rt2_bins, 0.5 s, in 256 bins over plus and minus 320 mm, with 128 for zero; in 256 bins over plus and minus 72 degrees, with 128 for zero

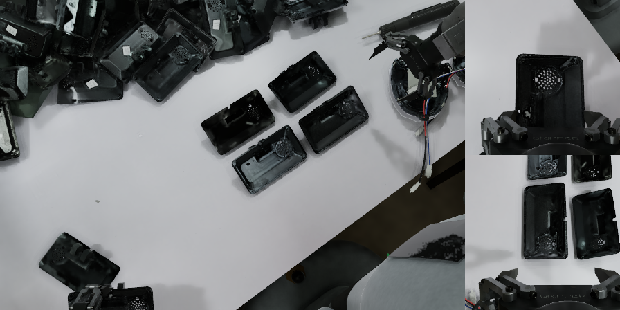R 348 -286 128, 25 27 -93, 97 1 26, 102. L 278 410 75, 11 -33 -94, -83 49 -27, 88. Camera 162 222 947, 27 -18 -95, -57 -82 0

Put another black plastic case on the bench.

0 128 108 134 128 128 128 0 128 128 132 128 128 128 91
